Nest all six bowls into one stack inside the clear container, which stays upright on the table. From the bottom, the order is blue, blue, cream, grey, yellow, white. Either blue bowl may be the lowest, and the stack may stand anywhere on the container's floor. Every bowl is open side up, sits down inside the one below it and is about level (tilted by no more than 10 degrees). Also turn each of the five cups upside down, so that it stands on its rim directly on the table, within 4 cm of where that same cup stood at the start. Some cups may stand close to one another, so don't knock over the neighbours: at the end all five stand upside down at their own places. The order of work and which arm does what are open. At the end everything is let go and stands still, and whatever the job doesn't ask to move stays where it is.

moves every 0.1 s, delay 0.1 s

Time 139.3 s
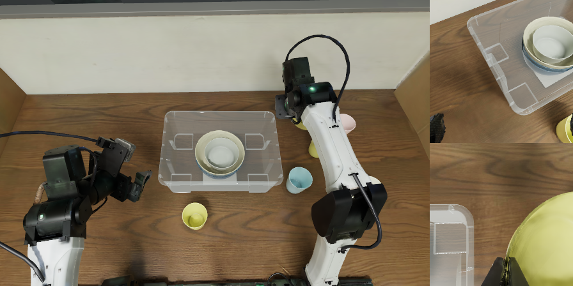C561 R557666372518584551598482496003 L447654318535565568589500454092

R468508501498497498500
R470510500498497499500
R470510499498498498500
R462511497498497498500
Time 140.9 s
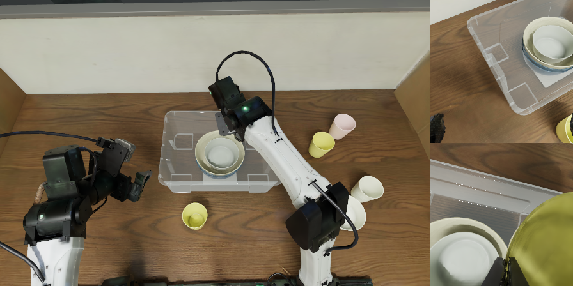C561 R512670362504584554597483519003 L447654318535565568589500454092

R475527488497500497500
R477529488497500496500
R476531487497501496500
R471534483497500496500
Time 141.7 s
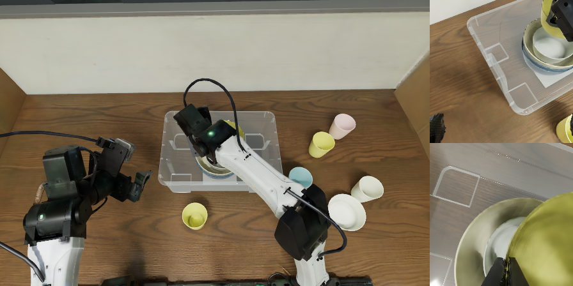C561 R492680351499584554595484527003 L447654318535565568589500454092

R496539495498502495500
R499539495498502495500
R500534495498502494500
R502532496497502494500
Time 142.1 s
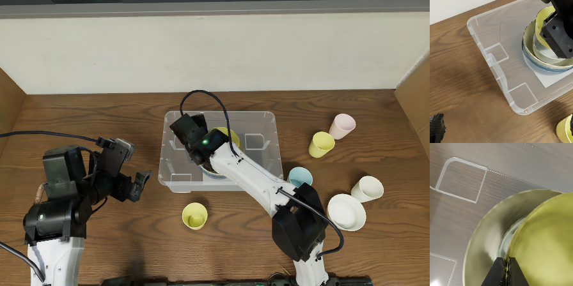C561 R490687350498584554595485527003 L447654318535565568589500454092

R502529498498502495500
R502529498498502495500
R503530497498502495500
R503528497498502495500
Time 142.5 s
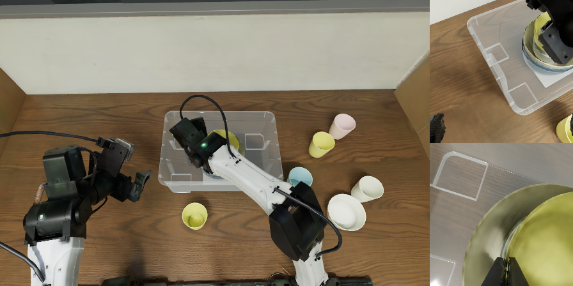C561 R489690350499584554595485527003 L447654318535565568589500454092

R503528497497502494500
R503527497498501495500
R502526498498501495500
R503523497498501495500
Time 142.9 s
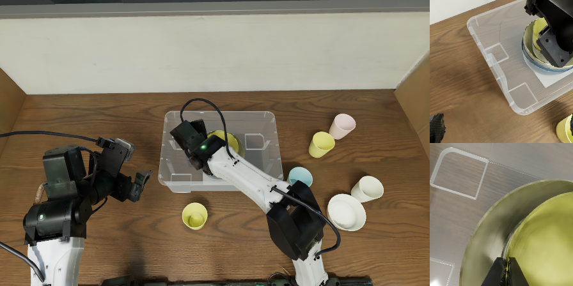C561 R489694350499584554595484526003 L447654318535565568589500454092

R503519497498501495500
R503519497498501495500
R503519497498501495500
R503519497498501495500
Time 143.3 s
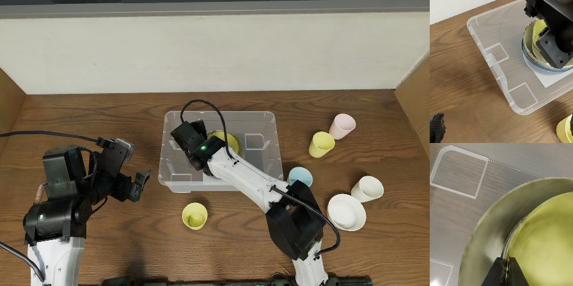C561 R489694350499584554595484526003 L447654318535565568589500454092

R502516497498501495500
R501510498499501497500
R501503499
hold
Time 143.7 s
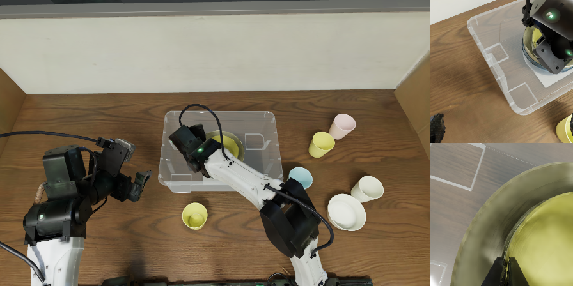C561 R490699349503585553595481526003 L447654318535565568589500454092

hold
hold
hold
R500500499500500500514
R500499499500500500512
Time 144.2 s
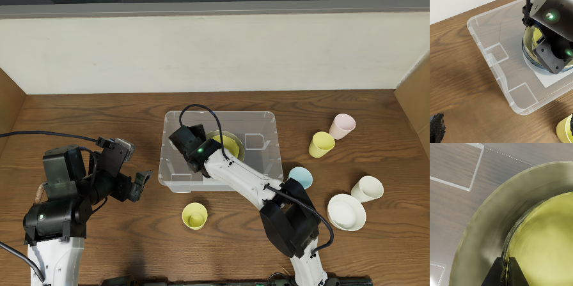C561 R490699349503585553595480526006 L447654318535565568589500454092

R500499499500500500506
hold
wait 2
R497476503502500503500
R494453507505500506500
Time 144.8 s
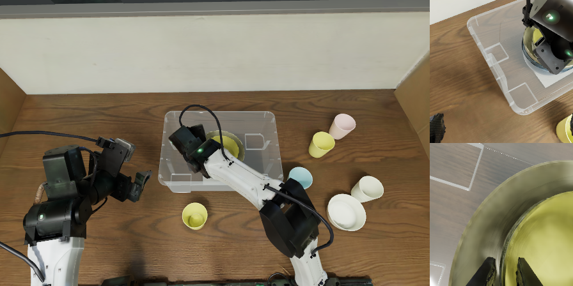C561 R490699349504585552595480526015 L447654318535565568589500454092

R504440509506502506500
R516434508506504506500
R531447507504506505520
R538457512505509505520
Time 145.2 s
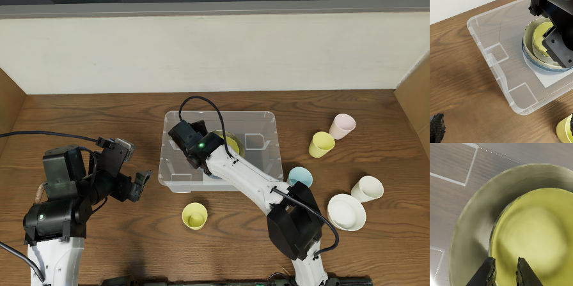C561 R493690347506586551594478525020 L447654318535565568589500454092

R542468514504509505510
R544478509502509503500
R546485504500509502500
R546487502499509502500
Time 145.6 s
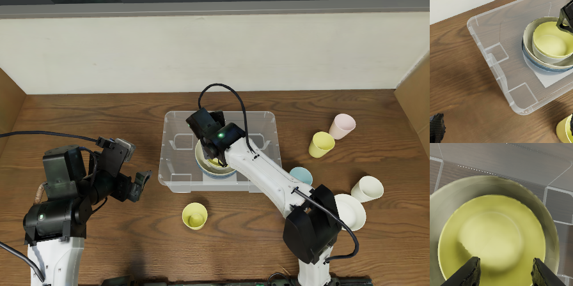C561 R506683351510585551597480515035 L447654318535565568589500454092

R547486500500509502500
R547485498500509502500
R546484496500509502500
R545484495500509503500
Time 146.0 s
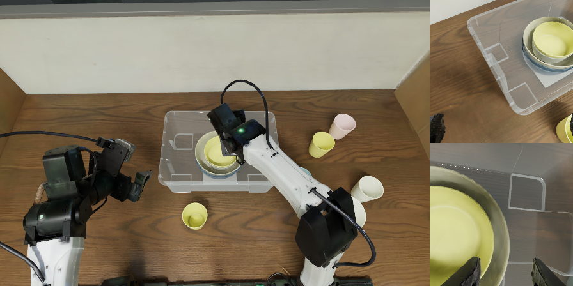C561 R521683350517586548597478505035 L447654318535565568589500454092

R545485493500510503500
R545485492500510503500
R544487489500510503500
R544488487500510503500
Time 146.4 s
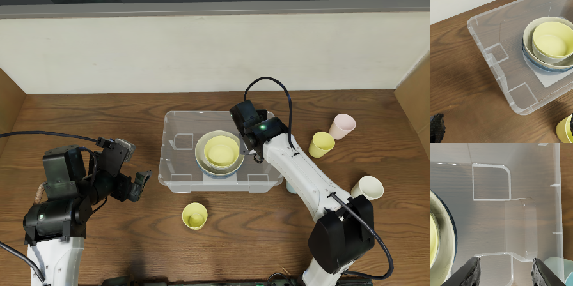C561 R536681348523587543597477495035 L447654318535565568589500454092

R543489486500510503500
R529489491501507503500
R528492489501507503500
R531495485501508503500
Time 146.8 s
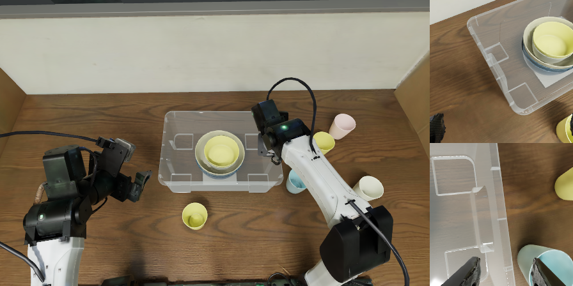C561 R548680345527588539596477486035 L447654318535565568589500454092

R540497481501510503500
R528494488502508503500
R526496487503508503500
R527500484502508503500
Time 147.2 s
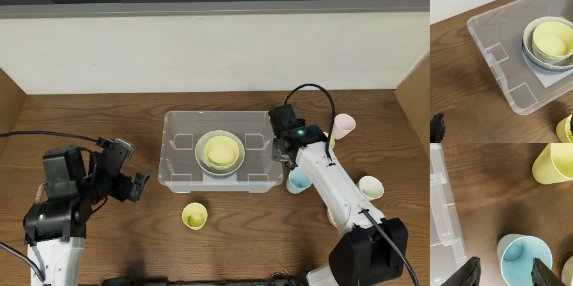C561 R559681339531589535595476478035 L447654318535565568589500454092

R535503479502511503500
R525498488503508503500
R523501486503508503500
R524504482503509503500
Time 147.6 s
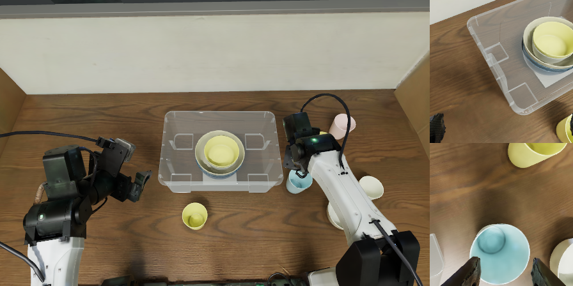C561 R568684333534589530592476469035 L447654318535565568589500454092

R531508476502511503500
R521502485503508503500
R520503484503508503500
R521506480503509503500
